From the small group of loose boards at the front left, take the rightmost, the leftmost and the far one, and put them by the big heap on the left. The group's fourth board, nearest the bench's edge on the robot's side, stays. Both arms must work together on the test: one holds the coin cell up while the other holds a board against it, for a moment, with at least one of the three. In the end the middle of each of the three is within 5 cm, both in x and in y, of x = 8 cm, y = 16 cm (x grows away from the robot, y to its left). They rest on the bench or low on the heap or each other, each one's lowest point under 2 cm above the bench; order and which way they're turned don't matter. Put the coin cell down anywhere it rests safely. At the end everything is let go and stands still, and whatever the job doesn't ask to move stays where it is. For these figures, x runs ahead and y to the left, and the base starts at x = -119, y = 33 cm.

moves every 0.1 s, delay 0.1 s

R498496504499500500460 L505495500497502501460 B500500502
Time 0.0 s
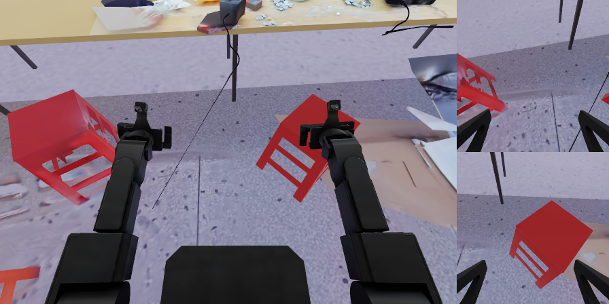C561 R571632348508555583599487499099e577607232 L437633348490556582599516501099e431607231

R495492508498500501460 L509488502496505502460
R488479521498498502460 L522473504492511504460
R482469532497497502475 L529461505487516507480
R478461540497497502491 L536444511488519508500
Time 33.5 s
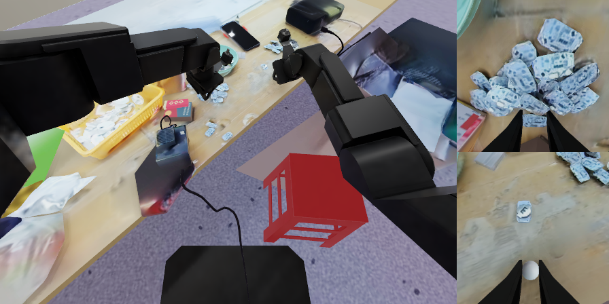C561 R540619390476579557592501538018e575580288 L479619367489599511569516430026e434541309

L496500500
hold
hold
hold
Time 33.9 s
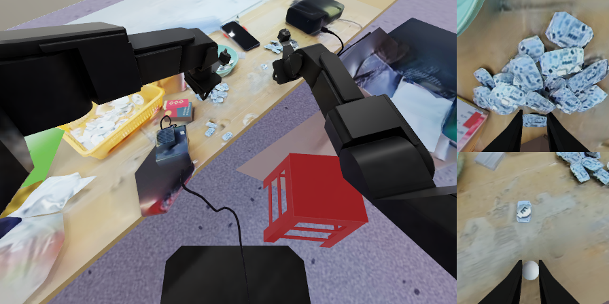C561 R540619390476579556592501538018e575580288 L477619367488599511570516430026e433541309

hold
hold
R499499500500500500514 L501499500500500500514
R500499500500500500513 L500498500500500500509
R500488500500500500511 L501479499500500500505
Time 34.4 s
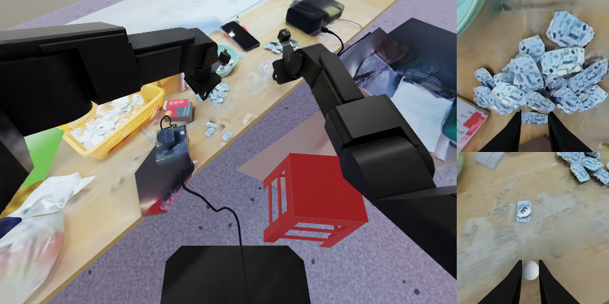C561 R540619390476579556592501538023e575580288 L477619367488599511570516430032e433540309

R500476500 L502459498
R503464491 L514456479500490494500
R506457482503500501500 L526459464500478490500
R516464471504501501500 L536476443496477488500e485497495
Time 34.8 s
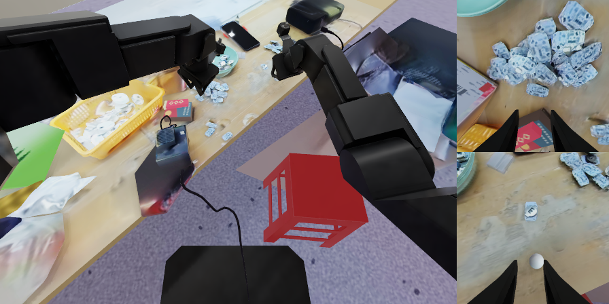C561 R539611387476581554592500540029e576581287 L476608362487599508581516443035e428537308

R521474465503501501500 L540488435494478487500e493502497
R519480468503501501500 L527503453497488494500
R515479474503501501500 L519516469498495495500
R510482482503500501500 L509523485498497497500
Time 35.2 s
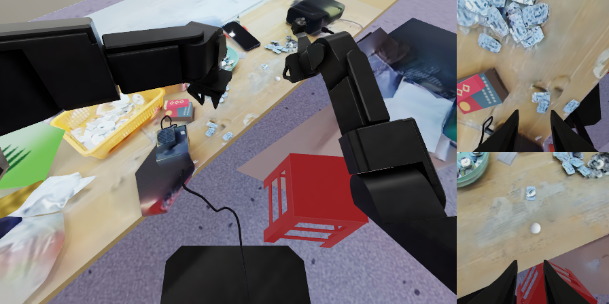C561 R544604374477581554592500539029e581588277 L486606343497600501595503469035e424539307

R508486487503500501500 L509519493498500497500e506503501
R508492491 L508507501e507492505
R506495494 L501500505
R505497497 L504494506
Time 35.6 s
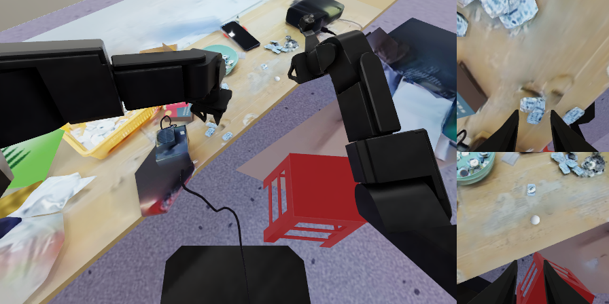C561 R546600370476579556592499540029e583590273 L487615339500600498596499471035e425543306

R504498498e508497498 L505495503
R505499498e508497499 L505496503
R506499498 L505496503
L505496503
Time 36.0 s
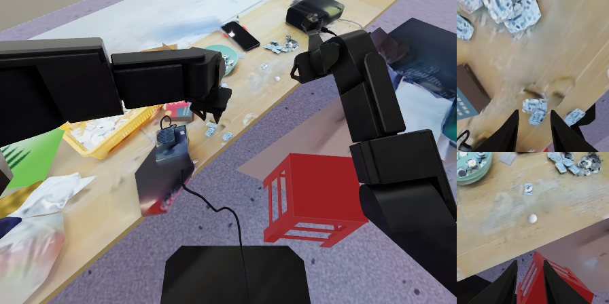C561 R548599370476579556592500539029e585589273 L487615340500600498596500471035e425542306

L506495503
L506496501
L504499499
L502500499
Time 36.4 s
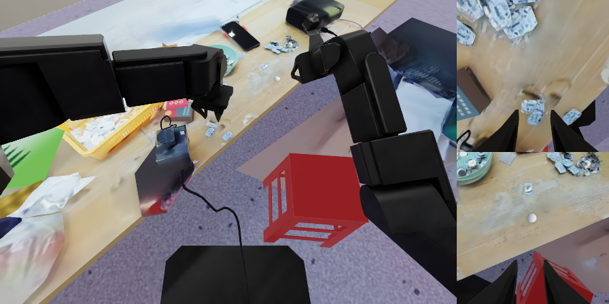C561 R548599369476579556592500539029e585589273 L488613340500600499596500471035e426542306

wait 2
L500502499500500500509
L499505498500500500509
L497511496500499501506
L496515496
